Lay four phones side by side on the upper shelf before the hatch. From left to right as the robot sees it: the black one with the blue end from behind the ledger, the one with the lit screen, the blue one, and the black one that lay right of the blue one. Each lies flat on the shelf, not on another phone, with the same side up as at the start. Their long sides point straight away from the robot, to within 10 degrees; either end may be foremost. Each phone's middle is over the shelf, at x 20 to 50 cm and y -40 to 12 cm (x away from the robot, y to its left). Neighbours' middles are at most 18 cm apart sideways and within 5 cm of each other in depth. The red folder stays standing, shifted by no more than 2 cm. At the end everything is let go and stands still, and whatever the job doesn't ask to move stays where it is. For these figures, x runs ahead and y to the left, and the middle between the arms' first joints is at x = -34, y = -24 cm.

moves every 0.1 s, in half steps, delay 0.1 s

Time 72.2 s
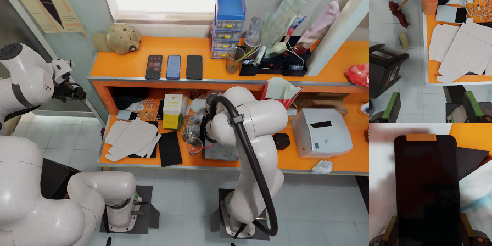C561 R550782415519594529584499446078e549637325 L380686380501598520600500496082e413636252

R521470473500494502490
R514472482502494502490
R509476491502494502490
R508476497504494501490
R508478499504494501490
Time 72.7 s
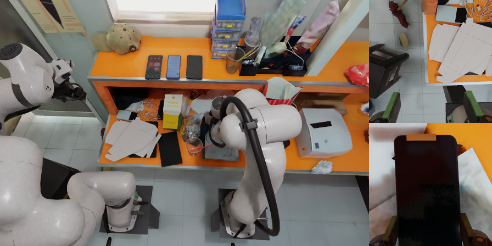C561 R555779408518594528586499449078e554632320 L380686380501598520600500496082e413636252

R508478501504496501490
R510478503
R509476505504496501490
R507478509
R504480514
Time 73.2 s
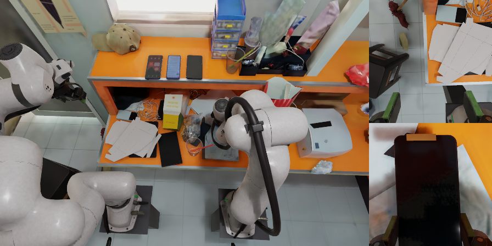C561 R557778405517594528587499450078e557631317 L380686380501598520600500496082e413636252

R500480516
R498482518
R499482520
R499484520
R501484522
R501484522
R501484522
R501484522
R501484522
R501484520
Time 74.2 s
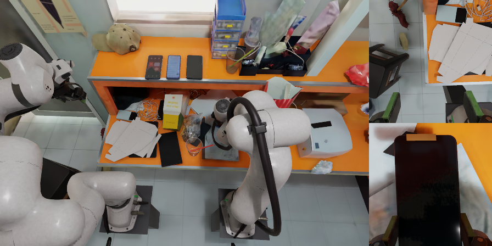C561 R557777404517594528587500451078e558630316 L380686380501598520600500496082e413636252

R502488518
R502492514
R501496510
R501498508
R501498508
R501498508
R501498508
R501498508
R501498508
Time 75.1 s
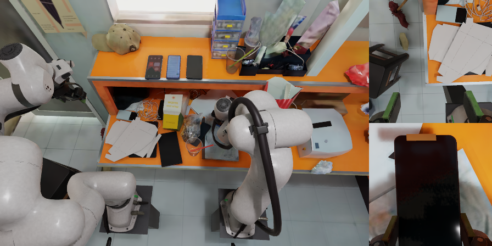C561 R557775406516594530587501451078e559630316 L380686380501598520600500496082e413636252

R503500506
hold
hold
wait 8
R501492490494488499490
R499482478490476501490
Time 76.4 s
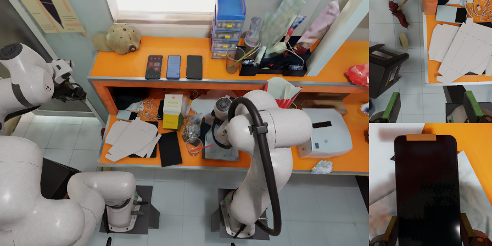C561 R557775406516594530588500452078e559630316 L380686380501598520600500496082e413636252

R497468462484464504490
R493454444481454507490
R489442429477448509490
R486436419475446511490
R481434416475444513490
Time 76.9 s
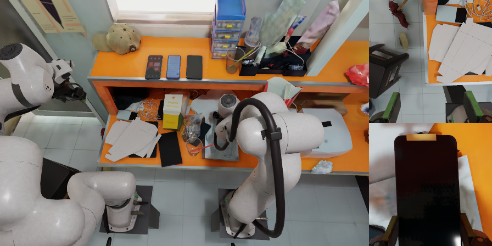C561 R559771403512596524597494476078e566628310 L380686380501598520600500496082e413636252

R479436414476442515490
R469408417478448515490
R460380421482456514490
R443348433488470516490
R437324446494480515490
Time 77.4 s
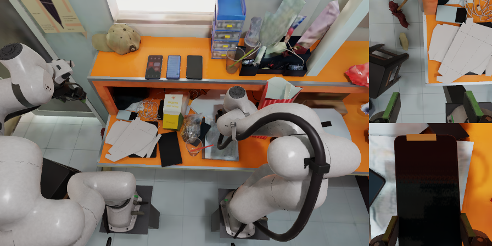C561 R557755391504599511599495510078e584627291 L380686380501598520600500496082e413636252

R434312458500488512490
R433312464501490510490
R428318471503494510490e547528425
R422326476503496510490e526520448
R418332486505496507490
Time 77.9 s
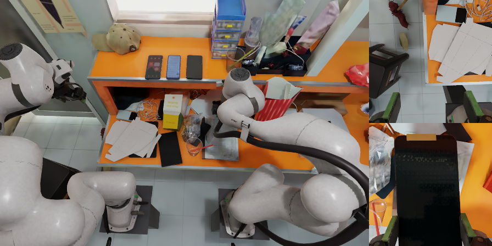C561 R548724388500599513598498517078e598631274 L380686380501598520600500496082e413636252

R415336495507496507490
R402348509509498507490
R387356517509500507490
R365384533509504507490
R347410548509508505490
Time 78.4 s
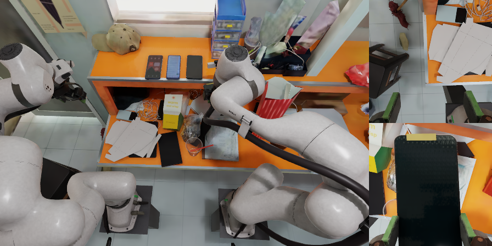C561 R534694389496597522598499521078e597631272 L380686380501598520600500496082e413636252

R331452566506512503490
R323482579504514501490
R314506590504514501490
R313516597504516503490
R311520599504516503490
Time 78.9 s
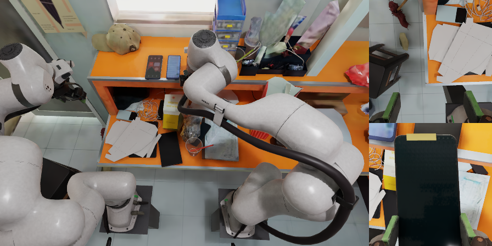C561 R508684400497596529599498516078e582626285 L380686380501598520600500496082e413636252

R311520599507516505490
R315518596507516505490
R318518592507516505490
R327518585505514505490
R337518579505514505490
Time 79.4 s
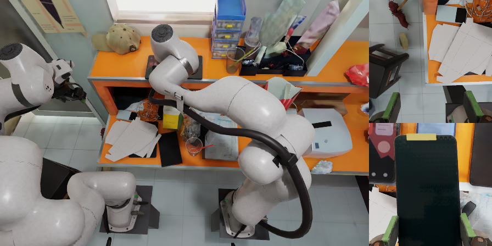C561 R479687416499594534600498508078e558627302 L380686380501598520600500496082e413636252

R350520572503514506490
R359522563501514504490
R366522556499512504490
R369522551499512504490e394588586
R377522548499510504490
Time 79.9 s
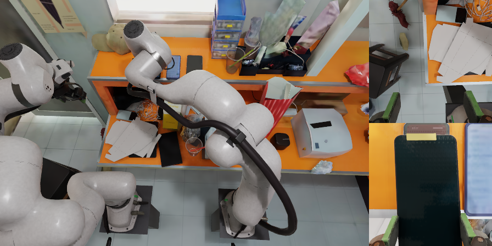C561 R457689429500593538600498502078e538636316 L380686380501598520600500496082e413636252

R385524547499510504490
R401526549498510502490
R407526546498510502490
R414532539496508502490
R419540533497506504490
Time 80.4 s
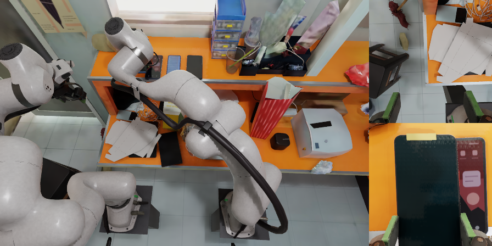C561 R442691437503592539600497498078e524651328 L380686380501598520600500496082e413636252

R434550521497504506490e446612553
R447556513499502508490
R464554501497502508490
R471546496497502508490
R477540491497502508490
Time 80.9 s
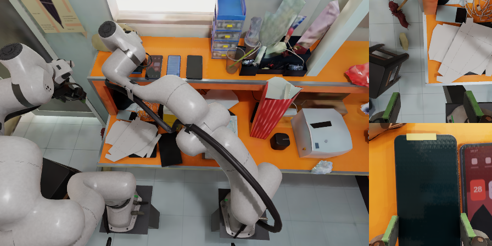C561 R435698442504592539600497497078e517665335 L380686380501598520600500496082e413636252

R480542488497502506490
R482536486495502507490
R484528484495502507490
R484518482495502507490
R484516482497502506490
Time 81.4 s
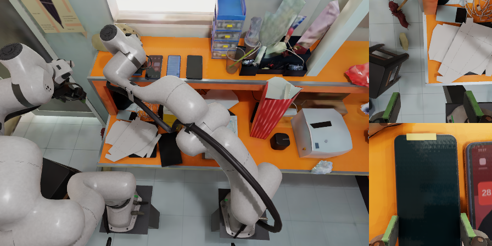C561 R435702443504592539600497497078e516665335 L380686380501598520600500496082e413636252

R484514482497502506490
R486514482497502506490
R486514482495502507490
R486514482495502505490
R486514482495502505490
R486514482495502505490e505486491
R486514482495502505490e505486491
R486514482495502505490e505486491
R486514482495502505490e505486491
R486514482495502505514e505486491
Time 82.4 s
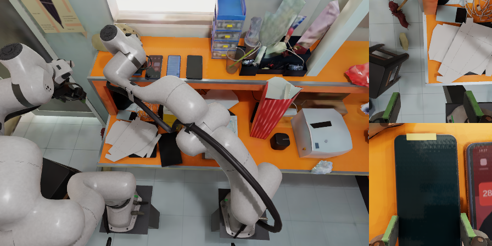C561 R434702443503592539600498496078e517665335 L380686380501598520600500496082e413636252

R488514483497500504513e505486491
R492512487497500504513e505486493
R497510492498500502506
R499508494
R499508494
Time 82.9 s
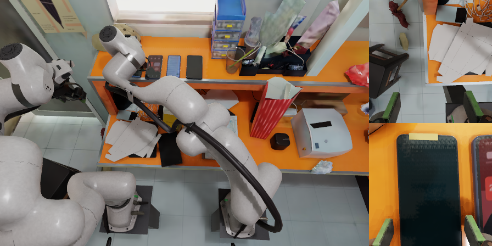C561 R433703441502592538600499496091e517665335 L380686380501598520600500496082e413636252

R499508494
R499510494
R499510494
R497510494
R498508496
R499478490
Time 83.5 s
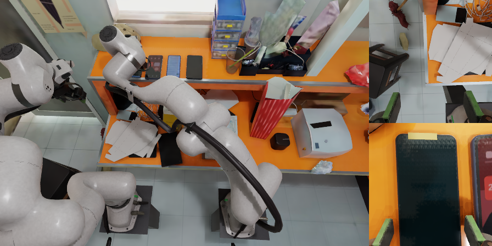C561 R433703441502592538600499496091e517664334 L380686380501598520600500496082e413636252

R500446486
R515416474
R530398466500500500500
R557404456502498500500
R580412447504496498500
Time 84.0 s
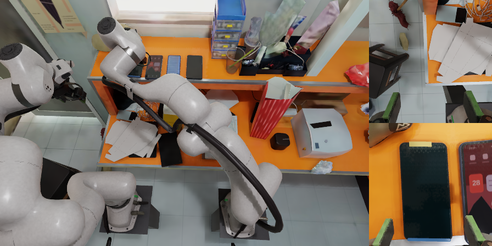C561 R435690439500592540600502495091e519661333 L380686380501598520600500496082e413636252

R601426441505496493500
R613434435507496493500
R617442435507496493500
R619450436507496495500
R604464448507496495500
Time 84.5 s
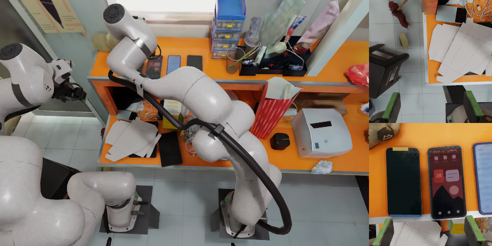C561 R449672431501590544600502495091e531642321 L380686380501598520600500496082e413636252

R592476460508498497500
R561496474506498497500
R534508485
R516516496
R506516503
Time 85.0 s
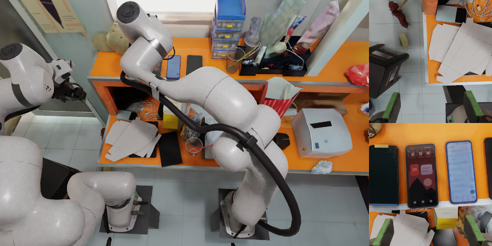C561 R462666425501589545600501496091e544632311 L380686380501598520600500496082e413636252

R505512505
R505508507
R505504507
R505504507
R505504507
R505504507
R505504507
R505504507
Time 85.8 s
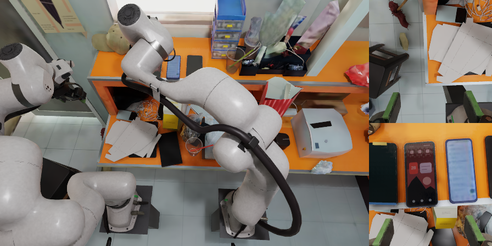C561 R462667424501589545600500496091e544632311 L380686380501598520600500496082e413636252

R503504506
hold
hold
hold
hold
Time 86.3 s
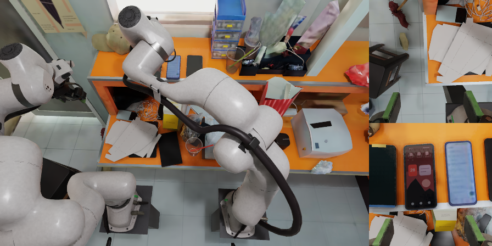C561 R463668425502588547600500496091e544632310 L380686380501598520600500496082e413636252

hold
hold
hold
hold
hold
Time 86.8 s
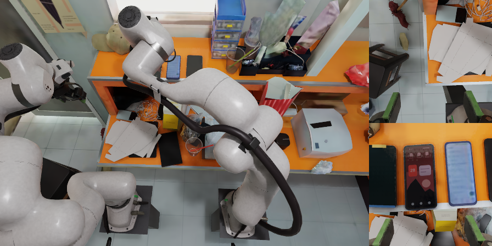C561 R463667425502588547600500496091e545632310 L380686380501598520600500496082e413636252

hold
hold
hold
hold
hold
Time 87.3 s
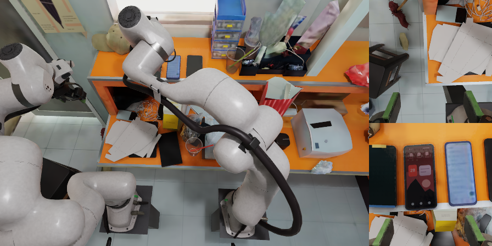C561 R463667425502588547600500496091e545632310 L380686380501598520600500496082e413636252

done
